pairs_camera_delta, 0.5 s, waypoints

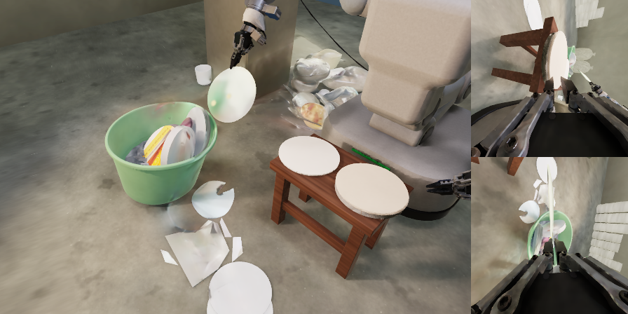R -12 -328 1155, -42 90 12, -53 -14 -84, 5. L 541 87 878, -86 13 49, -40 -78 -49, 15. Camera 698, 0 -76 -65

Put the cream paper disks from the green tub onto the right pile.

R: position x=+110 y=+118 z=-24 rotation rx=-27.0 ry=-24.0 rz=-6.4 grip=-5 | L: position x=+0 y=+0 z=+0 rotation rx=+0.1 ry=-0.1 rz=+0.0 grip=+1
